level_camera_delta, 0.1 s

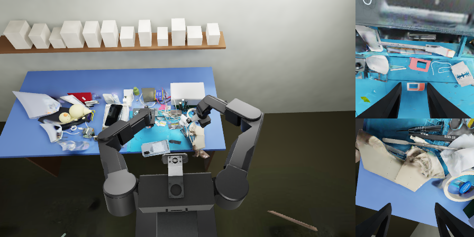R 159 1177 684, 0 100 0, -43 0 90, 61. L -184 1275 710, 0 100 0, 100 0 9, 37. Camera 1287, 1 85 52, 100 -1 0

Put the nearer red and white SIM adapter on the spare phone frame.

R500500500500500500501 L502502498499500499491
